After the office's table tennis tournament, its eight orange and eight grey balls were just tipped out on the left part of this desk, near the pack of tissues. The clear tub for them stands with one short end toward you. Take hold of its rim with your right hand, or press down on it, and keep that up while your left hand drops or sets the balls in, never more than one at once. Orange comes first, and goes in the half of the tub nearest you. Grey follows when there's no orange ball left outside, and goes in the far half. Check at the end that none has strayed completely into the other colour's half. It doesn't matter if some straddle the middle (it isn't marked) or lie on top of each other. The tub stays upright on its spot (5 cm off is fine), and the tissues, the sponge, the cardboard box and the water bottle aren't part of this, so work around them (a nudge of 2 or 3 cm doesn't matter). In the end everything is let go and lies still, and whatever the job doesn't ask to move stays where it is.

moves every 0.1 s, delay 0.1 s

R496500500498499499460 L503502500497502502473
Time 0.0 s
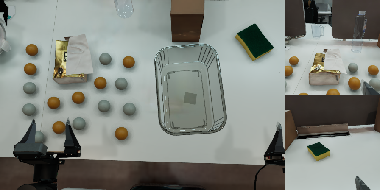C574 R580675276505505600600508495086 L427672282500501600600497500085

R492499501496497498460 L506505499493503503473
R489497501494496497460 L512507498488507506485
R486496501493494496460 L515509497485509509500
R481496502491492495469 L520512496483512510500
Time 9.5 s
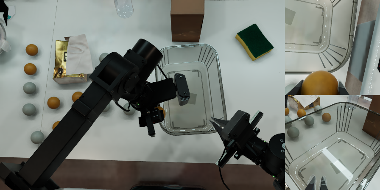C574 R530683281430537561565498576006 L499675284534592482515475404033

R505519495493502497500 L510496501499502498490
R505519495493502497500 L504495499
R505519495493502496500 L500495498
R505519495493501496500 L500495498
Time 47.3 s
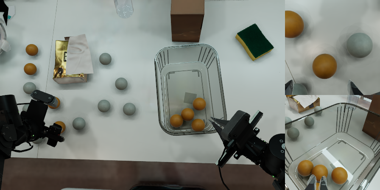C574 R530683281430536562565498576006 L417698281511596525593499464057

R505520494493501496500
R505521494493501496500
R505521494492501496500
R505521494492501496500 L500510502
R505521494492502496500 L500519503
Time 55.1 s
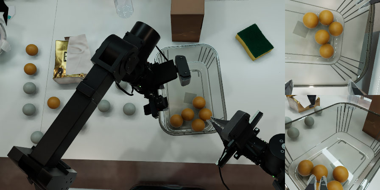C574 R530683281430536562565498576006 L498674294541590484521473406058

R506520494493502496500 L432505505503481510500
R505520494493501496500 L432508506502481510500
R505520494492502496500 L433509507502481510500
R505520494492501496500 L433512507503480509500
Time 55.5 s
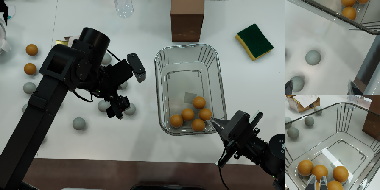C574 R530683281430536562565498576006 L472675295534594495545479413058

R505520495493502496500 L433514507503480509500
R505520495493501496500 L432515508503479508500
R505520495493502496500 L432517508503479507500
R505520494493502496500 L433519507504479507500
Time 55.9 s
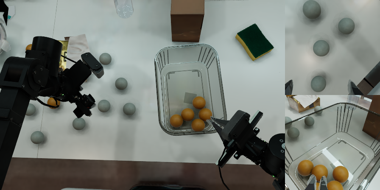C574 R530683281430536561565498576006 L446679297526596506569486429058

R506520495493502496500 L434521508504479507500
R506520495492502496500 L439524508505479506500
R505520495492502496500 L444526507505480505500
R505520494493501496500 L457525506504483504500
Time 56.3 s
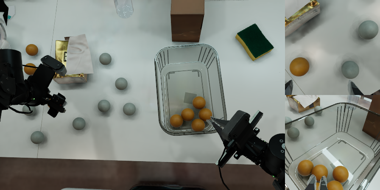C574 R530683281430537561565498576006 L422687299517597517586493450058

R505521494493502496500 L467524505504485504500
R505520494493502496500 L479523504503489503500
R506520495492502496500 L485521503502491503500
R506521495492502496500 L491513503501495503500
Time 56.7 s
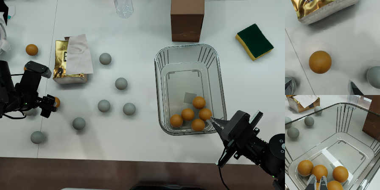C574 R530683281430536562565498576006 L412696300512596523593497464058

R505520495493501496500 L494506502500497502500
R505520494493501496500 L496503501
R505520494493502496500 L496503500
R505520494493502496500 L496503500
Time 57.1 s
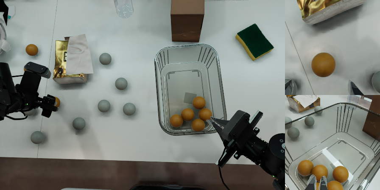C574 R530683281430536561565498576006 L411697301511596525594498466058

R506520495492502496500 L496503500
R506520495492502496500 L497503500
R505520495492502496500 L498503500
R505520494493502496500 L499502500
R505520495493502496500
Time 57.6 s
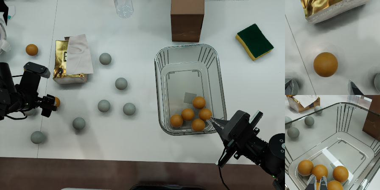C574 R530683281430537561565498576006 L410698301510596524594499467058

R506521495493502496500
R506520495493502496500
R505520495492502496500 L500510501
R505520494492501496500 L501519503501500501500
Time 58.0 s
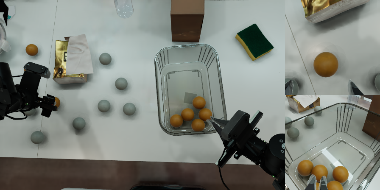C574 R530683281430536562565498576006 L410699301510597524594499467058

R506520495493502496500 L501524505
R505520494493501496500 L501522507
R505520494493501496500 L501518506
R505520494493501496500 L501514505
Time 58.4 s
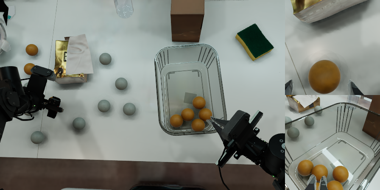C574 R530683281430537561565498576006 L411708302509597524595499467058

R505521494492502496500 L501510504
R505520494493502496500 L501508503
R505521494493502496500 L501504502500500500467
R506521495492502496500 L500501501500500500467
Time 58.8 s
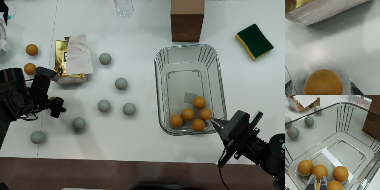C574 R530683281430536562565498576006 L411712303509596525595500467051

R506520495492502496500 L500500501500500500481
R505520494492501496500 L500499501500500500492
R505520494493501497500 L500499501500500500492
R505520494493501497500 L500499501500500500492
